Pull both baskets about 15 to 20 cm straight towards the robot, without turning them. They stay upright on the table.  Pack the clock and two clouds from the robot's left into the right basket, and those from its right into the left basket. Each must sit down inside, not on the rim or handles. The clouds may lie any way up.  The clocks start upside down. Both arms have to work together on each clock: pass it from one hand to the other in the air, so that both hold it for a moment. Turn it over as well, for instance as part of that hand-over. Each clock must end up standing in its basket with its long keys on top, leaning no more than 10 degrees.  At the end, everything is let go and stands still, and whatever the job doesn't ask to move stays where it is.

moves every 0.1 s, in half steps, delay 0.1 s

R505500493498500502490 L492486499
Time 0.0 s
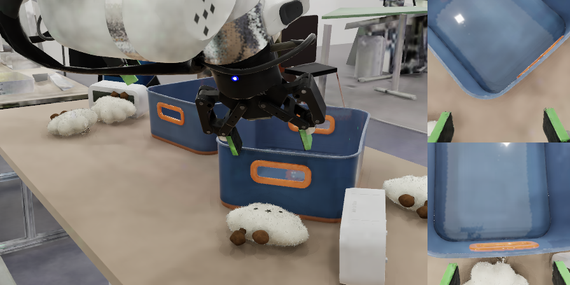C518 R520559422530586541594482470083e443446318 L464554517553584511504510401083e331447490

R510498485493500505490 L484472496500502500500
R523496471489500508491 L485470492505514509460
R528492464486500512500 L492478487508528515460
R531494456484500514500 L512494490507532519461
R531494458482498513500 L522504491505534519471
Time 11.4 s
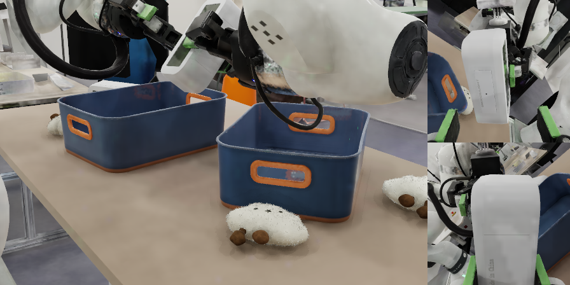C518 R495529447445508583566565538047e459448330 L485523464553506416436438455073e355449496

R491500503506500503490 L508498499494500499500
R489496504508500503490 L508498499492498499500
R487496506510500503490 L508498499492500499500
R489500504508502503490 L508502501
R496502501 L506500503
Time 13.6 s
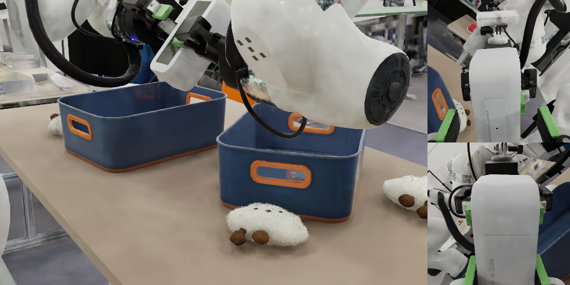C518 R491528448445501584564564542047e460448332 L492522457553501415435436459073e363451491

L510500487
L508500489
L506498489
L508498487
L508500489
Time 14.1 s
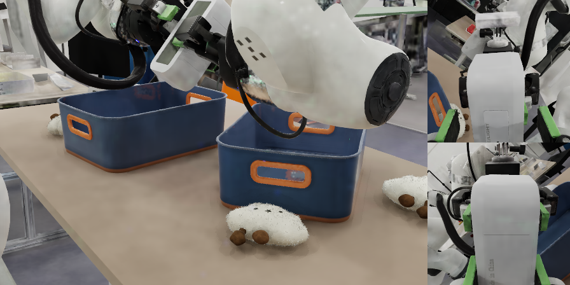C518 R491528448445501584564564542047e460448332 L494522454553500415435436460073e364452490

L505502493500500500460
L502500498500500500460
L500500502500500500460
L500500500500500500460
L500500500500500500460
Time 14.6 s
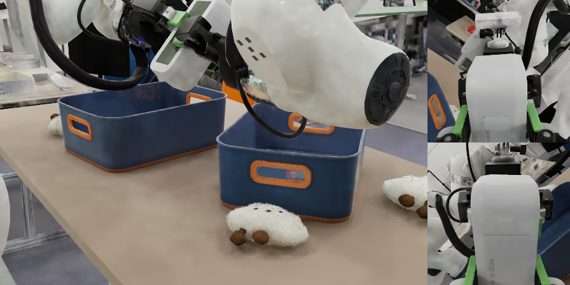C518 R491528448445501584564564542047e460448332 L495522452553500415435436460051e365452489

L500500500500500500460
L500500500500500500460
L500500500500500500460
hold
hold
R500498500500500500536
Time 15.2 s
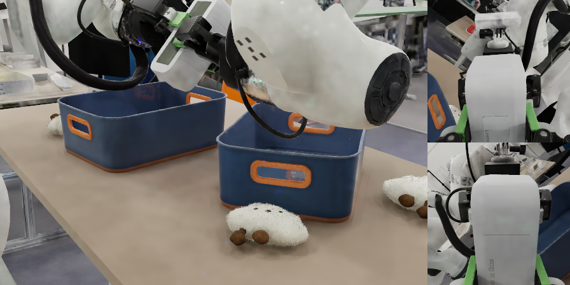C518 R491528448445501584564564542047e460448332 L495522452553500415435436460047e365452489

R500498500500500500536
R500498500500500500536
R502502500498500500529 L498498500
R510506487498500500520 L490498513
R518504474500500500511 L482498526
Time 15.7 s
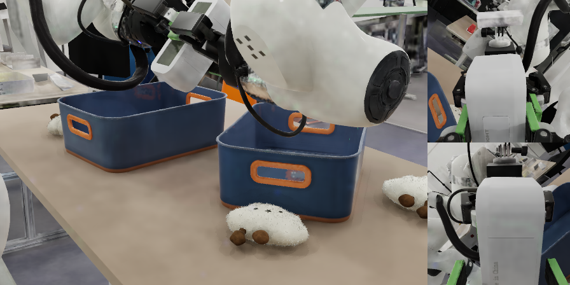C518 R491528448445501584564564542077e460448331 L495522453553500415435436459047e365452490

R531504456499500496500 L469498546504500501490
R535506445497498491500 L461498557506500501490
R535512445495498479500 L457502558514500504490
R532518450494498473500 L455506556521502505490
R526526461491496466482 L463508545531502509490
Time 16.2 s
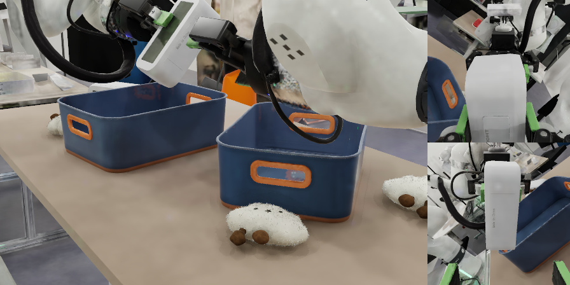C518 R499530437445506584569560541083e460448328 L488523464553504416436437456047e359450494

R521526469491494464482 L468508540535502511490
R520528473489494464484 L473512528537502512490
R520528473489494464494 L474512522537504510490
R521528471489492464500 L476512523537504512490
R523526471491490466500 L476512523537504512490
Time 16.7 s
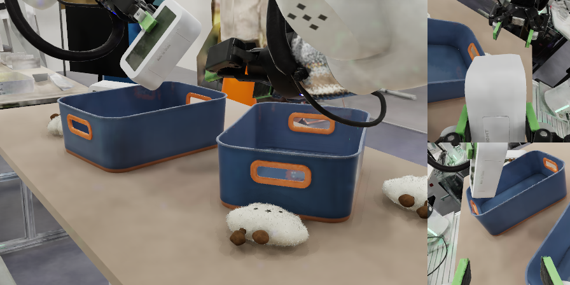C518 R505537428448532579584536541065e456447323 L480526474549538422439450438047e345448501

R523528469491490466500 L478510523537506512490
R523528471489488466500 L478512523537506512490
R521528471487488466500 L480512527536506514490
R523526471489486466500 L480510527536506514490
R525528469489486468500 L483512530536508514490
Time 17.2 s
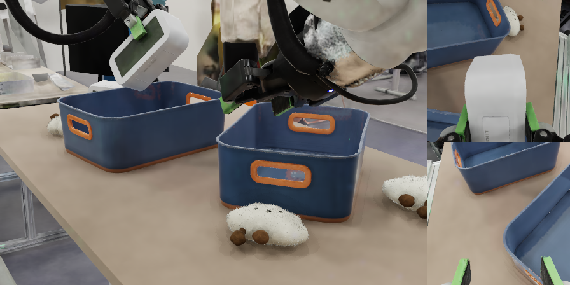C518 R511544421454555570587513547065e453446320 L475530480540566436440467427047e339447502

R523528469489484468500 L487512530534508513490
R523526471487482468500 L491516533534508515490
R522526473486482470500 L494516538536510516490
R523526471486482472500 L502518543536510516490
R523526469486482472500 L506518543534510517490
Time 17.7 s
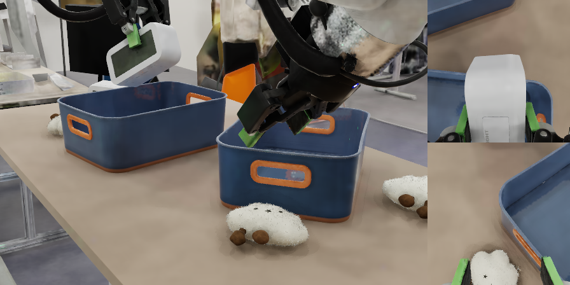C518 R517551414462573556580495560065e452446319 L472534489526587459436483425047e341447499

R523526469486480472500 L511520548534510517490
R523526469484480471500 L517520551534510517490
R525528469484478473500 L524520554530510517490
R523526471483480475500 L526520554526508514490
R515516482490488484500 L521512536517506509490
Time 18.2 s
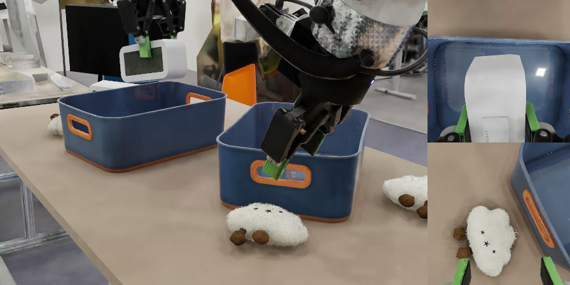C518 R522557407472587541566486574065e451446319 L475540500511598482431494428047e352448495

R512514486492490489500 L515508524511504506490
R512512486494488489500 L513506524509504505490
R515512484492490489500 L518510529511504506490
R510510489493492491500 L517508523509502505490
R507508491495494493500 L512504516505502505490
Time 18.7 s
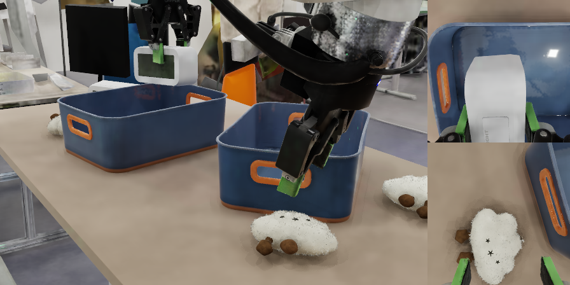C518 R526560403479592532555484582065e451446320 L480543508504600493428498430047e362451493

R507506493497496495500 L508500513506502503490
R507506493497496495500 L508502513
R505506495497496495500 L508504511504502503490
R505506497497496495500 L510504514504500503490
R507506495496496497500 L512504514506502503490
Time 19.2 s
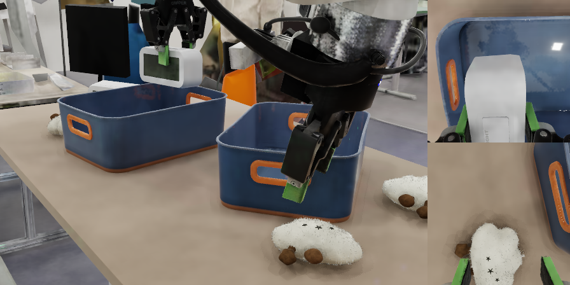C518 R527562401482594528551485585065e451446320 L482545512501600497427499431047e366452492

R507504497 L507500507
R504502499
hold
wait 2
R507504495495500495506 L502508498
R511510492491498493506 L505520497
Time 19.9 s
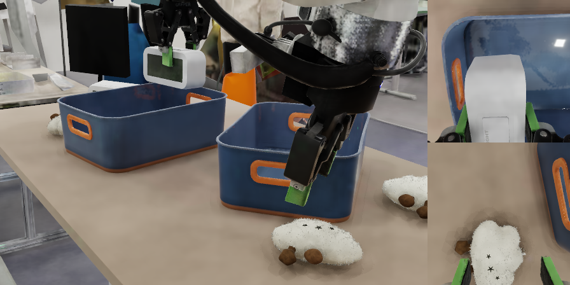C518 R527563401482595526549486586066e452446321 L483545513500600499427500432047e368453492

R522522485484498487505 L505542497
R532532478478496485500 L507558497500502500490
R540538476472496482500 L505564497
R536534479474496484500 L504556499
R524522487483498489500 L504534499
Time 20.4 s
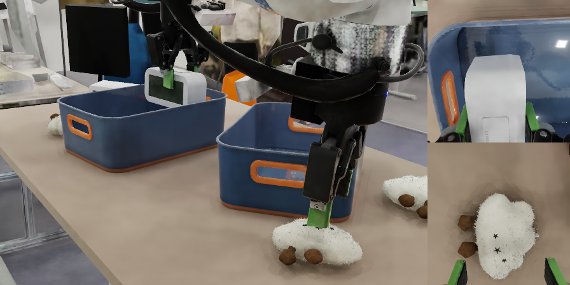C518 R534569396493599508545495589072e455447325 L484557512499600500426500433047e372455491

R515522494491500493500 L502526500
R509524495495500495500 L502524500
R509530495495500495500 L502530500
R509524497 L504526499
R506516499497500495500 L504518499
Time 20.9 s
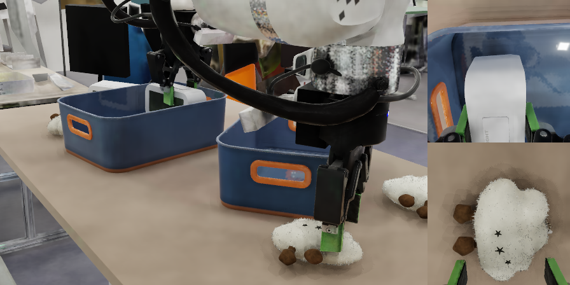C518 R536575394498600501544500590072e458448329 L484563512500600500426500433047e374456490

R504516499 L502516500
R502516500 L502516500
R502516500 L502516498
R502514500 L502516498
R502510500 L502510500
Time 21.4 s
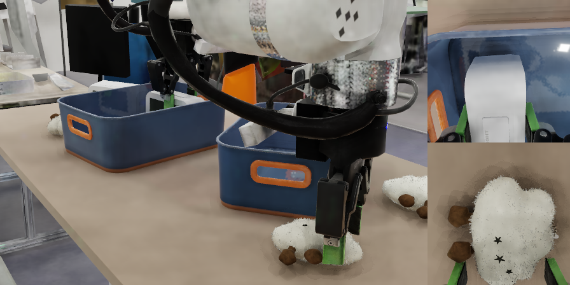C518 R537579394500600499544501590072e460448331 L484567512500600500426500433047e375457490

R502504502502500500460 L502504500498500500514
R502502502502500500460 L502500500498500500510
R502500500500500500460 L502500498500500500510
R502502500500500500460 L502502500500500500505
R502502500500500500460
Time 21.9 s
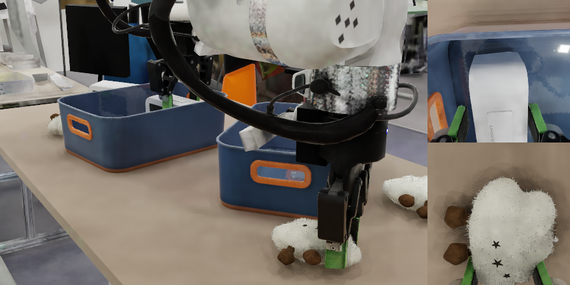C518 R537580394500600499544501590050e461448332 L484568512500600499426500433057e376457490

R500500500500500500460
R500500500500500500460
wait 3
R500484500 L500494500
R500468500 L500490500
R498442500 L498482500
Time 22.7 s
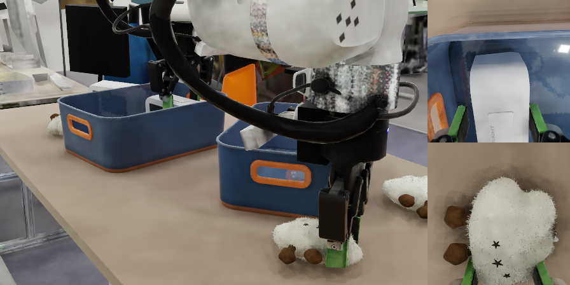C518 R538579394500600500544500590050e460448331 L484568512500600500426500433057e376457490

R498428500 L496476499
R498428500 L496474501
R493432503 L493470503
R489434508 L493466507
R486430514498504500490 L491462507500498500500
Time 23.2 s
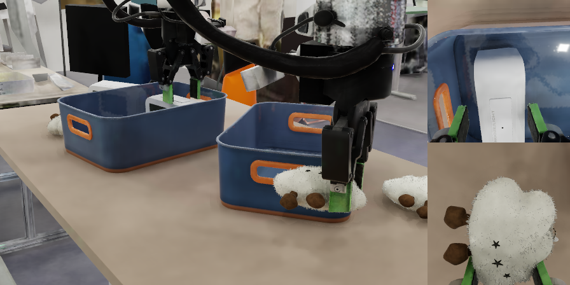C518 R537563395500600500544500590050e454447325 L484563512500600499426499433057e374456491

R480432523 L486460514500496500500
R475436531498506500490 L481460517
R467450542500508500490 L479462521502496502500
R463458545500508502490 L479468519
R458476548500508502490 L479476521502496500500
